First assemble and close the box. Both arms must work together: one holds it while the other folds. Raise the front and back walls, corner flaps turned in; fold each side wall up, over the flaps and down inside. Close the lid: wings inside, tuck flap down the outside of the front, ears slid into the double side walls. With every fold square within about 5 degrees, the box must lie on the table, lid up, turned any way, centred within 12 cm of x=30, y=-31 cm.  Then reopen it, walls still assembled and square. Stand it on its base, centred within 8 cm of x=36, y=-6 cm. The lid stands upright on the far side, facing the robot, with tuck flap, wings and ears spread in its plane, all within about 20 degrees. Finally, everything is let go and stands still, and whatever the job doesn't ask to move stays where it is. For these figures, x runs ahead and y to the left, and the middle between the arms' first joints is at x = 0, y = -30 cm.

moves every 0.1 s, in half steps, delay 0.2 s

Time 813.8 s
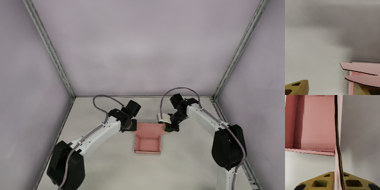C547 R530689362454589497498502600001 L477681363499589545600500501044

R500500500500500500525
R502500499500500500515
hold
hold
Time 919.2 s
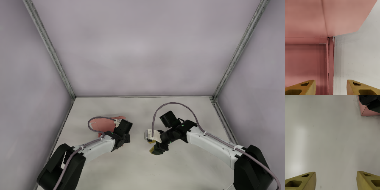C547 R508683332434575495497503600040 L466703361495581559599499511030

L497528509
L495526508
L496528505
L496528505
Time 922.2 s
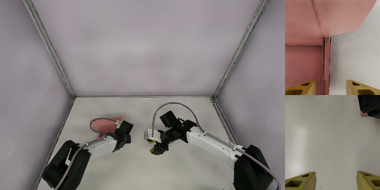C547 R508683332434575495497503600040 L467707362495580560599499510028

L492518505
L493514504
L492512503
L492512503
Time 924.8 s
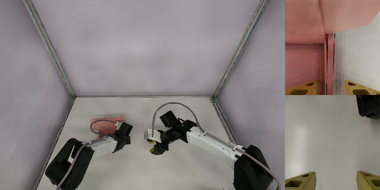C547 R508683332434575495497503600040 L466711362494580560599499511021

L497500499500498500495
hold
hold
hold
hold
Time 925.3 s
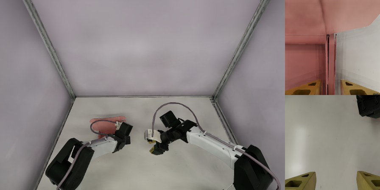C547 R508683332434575495497503600040 L466711363494580560599499511017

L500498500500500500495
L500500500500500500495
L500498500500500500495
hold
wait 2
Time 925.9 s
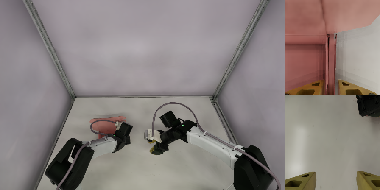C547 R508683332434575495497503600040 L466711363494580560599499511011

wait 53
L500500500500500500495
L500500500500500500495
L500500500500500500495
L500500500500500500495
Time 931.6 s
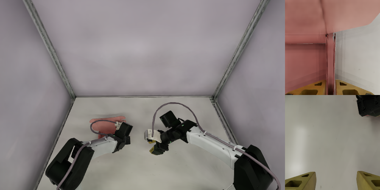C547 R508683332434575495497503600040 L466711362493580560599500511006

L501500502500500500495
L500500500500500500509
hold
hold
hold
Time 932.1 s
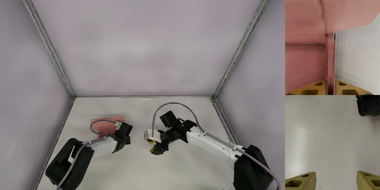C547 R508683332434575495497503600040 L466711362493580560599500511006

L500500500500500500520
L500500500500500500520
L501500502500500500512
hold
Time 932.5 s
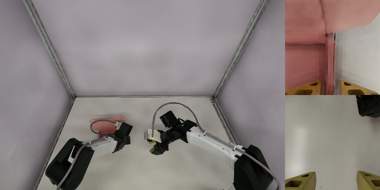C547 R508683332434575495497503600040 L466711362493580560599500511014

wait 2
L501482497
L501462494
L501448487
L505438482
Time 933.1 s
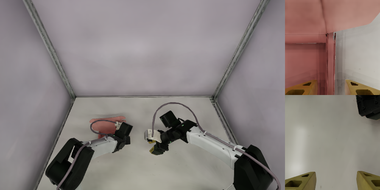C547 R508683332434575495497503600040 L466711362493580559599500511026

L504458483
L500482486
L504500488
L505502490
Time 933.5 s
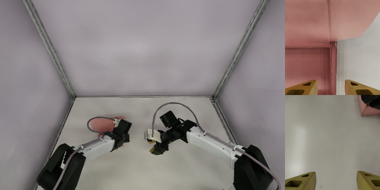C547 R508683332434575495497503600040 L465702362493579561599499512026

L507500493
L508500495
L508498495
L508498495
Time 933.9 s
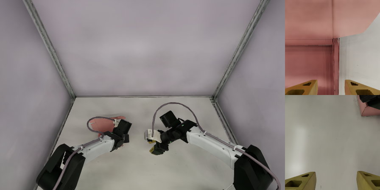C547 R508683332434575495497503600040 L464703361493580559599501512026

L509498496
L509498496
L509498496
L509498496
L509498496
L508498497
L503498498
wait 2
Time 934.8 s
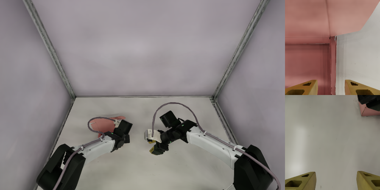C547 R508683332434575495497503600040 L465703360493580559599500512026

L490486485502500499517
L483474470502500499517
L463460450500500500526
L447462432497500502518
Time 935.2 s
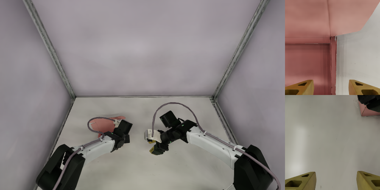C547 R508683332434575495497503600040 L465701360493580560599499512038

L439478430493500504526
L441496438490502506517
L445510452488502508509
L457516459487504506500
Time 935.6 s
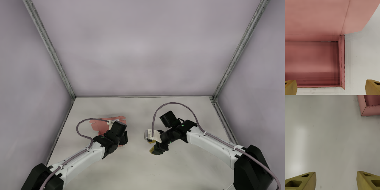C547 R508683332434575495497503600040 L460690353495576564599496513071

L471520466489506505500
L479520471488506503517
L481520474489506502517
L481520474489506502509
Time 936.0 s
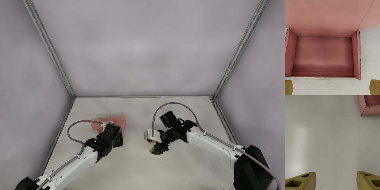C547 R508683332434575495497503600040 L454688348492577564599498515080

L481518474491508501500
L482518476491508501500
L483520478491508501500
L487522480489506502500
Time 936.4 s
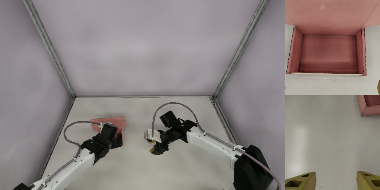C547 R508683332434575495497503600040 L451687347492577563599498515092

L493524481489508502500
L495524484491508501500
L496522486491506501500
L497522488493506500500
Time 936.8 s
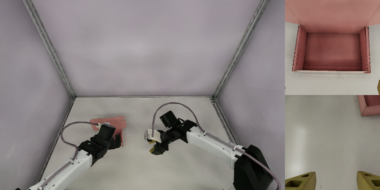C547 R508683332434575495497503600040 L450687345492577563599499514092

L500524488493506500500
L498522489493506500500
L498522489493506500500
L500522488493506500500
L498522489493506500500
L498522489493506500500
L498522489493506500500
L498522489493506500500
L498522489493506500500
L500518493494506499500
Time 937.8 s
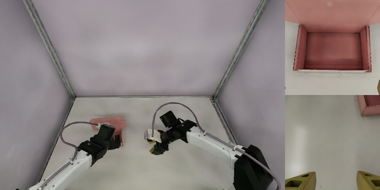C547 R508683332434575495497503600040 L449687345492578562599499514092

L502510496
L504502500
hold
hold
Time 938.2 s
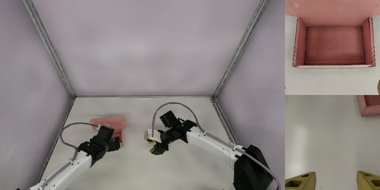C547 R508683332434575495497503600040 L449690343493580560599500512092

hold
R491504504499500503500 L499500503503512498500
R480506510502500506500 L497502502507524496500
R468510516501498509500 L493502504510534494495
R456514521500498512500 L499496510513540491495
